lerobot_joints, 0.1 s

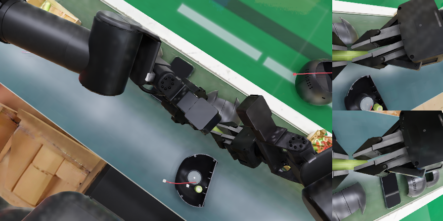R joints -49 -51 63 -127 -52 57 25, 329 -30 168, -2 64 -76, 98 -14 -14, 17. L joints -64 53 -83 -133 30 48 -28, 331 15 170, 9 -59 -80, -97 14 -21, 16. Camera 169 10 833, 19 14 -97, 58 -82 0
{"right_j1.pos": -49.4, "right_j2.pos": -51.2, "right_j3.pos": 62.5, "right_j4.pos": -126.9, "right_j5.pos": -52.0, "right_j6.pos": 57.4, "right_j7.pos": 24.7, "right_grip.pos": 16, "left_j1.pos": -64.1, "left_j2.pos": 52.8, "left_j3.pos": -83.3, "left_j4.pos": -133.4, "left_j5.pos": 30.2, "left_j6.pos": 47.9, "left_j7.pos": -28.2, "left_grip.pos": 15}

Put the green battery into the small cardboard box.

{"right_j1.pos": -49.4, "right_j2.pos": -51.2, "right_j3.pos": 62.5, "right_j4.pos": -126.9, "right_j5.pos": -52.0, "right_j6.pos": 57.4, "right_j7.pos": 24.7, "right_grip.pos": 34, "left_j1.pos": -64.1, "left_j2.pos": 52.8, "left_j3.pos": -83.3, "left_j4.pos": -133.4, "left_j5.pos": 30.2, "left_j6.pos": 47.9, "left_j7.pos": -28.2, "left_grip.pos": 0}
